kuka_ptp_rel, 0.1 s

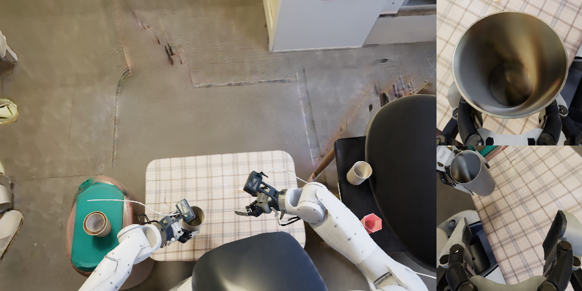R joints -79 -43 56 -111 -26 -21 48, 367 -50 229, 23 80 -55, 84 -45 -30, 95. L joints 97 -47 -56 -104 67 -27 -20, 328 123 133, 36 -68 -64, -88 -47 0, 77. Camera 58 41 1375, 41 -2 -91, -7 -100 -1

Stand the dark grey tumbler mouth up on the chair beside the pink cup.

R: PTP_REL {A1 -0.10, A2 0.16, A3 -0.05, A4 -0.07, A5 -0.57, A6 -0.32, A7 -0.28}
R: GRIP(95.9)
L: PTP_REL {A1 -0.98, A2 -0.71, A3 0.51, A4 0.33, A5 -0.27, A6 -0.42, A7 -0.35}
L: GRIP(74.6)
